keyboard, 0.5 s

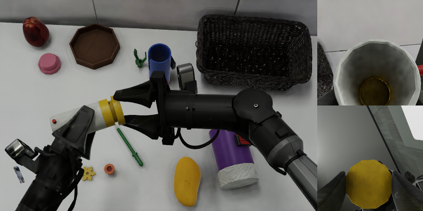R -59 609 270, -96 23 15, 14 88 -46, 51. L -122 608 250, 42 -8 90, 2 -99 -10, 48. Camera 951, 0 91 41, 100 0 0

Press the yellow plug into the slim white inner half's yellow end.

R> a4 r2 s9 k1 q2 j1 x12 L> d8 f3 s4 e2 j1 x11
